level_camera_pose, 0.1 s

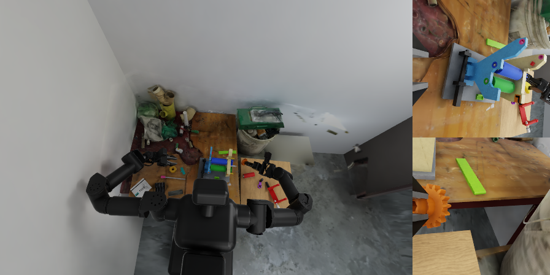R 353 1354 484, -59 65 47, 71 70 -9, 18. L -197 1203 443, 77 63 8, 11 0 -99, 30. Camera 1424, 2 88 47, 100 -2 0
R588839371441565547571570491018 L451801361577563508511500401030

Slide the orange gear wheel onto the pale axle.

R587838370435560547570571507000
